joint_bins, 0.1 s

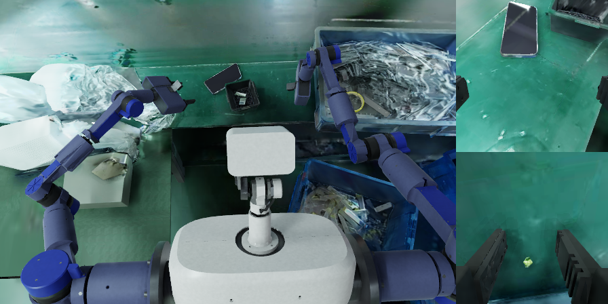R joints 8 94 82 -34 0 81 -73, 691 -246 24, 11 -6 -99, 98 -14 11, 32. L joints -12 64 -25 -73 -76 42 24, 661 203 122, 42 -64 -65, -84 -55 0, 82. Camera 14 59 1218, 35 -1 -94, -4 -100 -1

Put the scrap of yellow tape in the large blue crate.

128 127 130 129 129 128 128 119 128 128 128 128 128 128 128 255
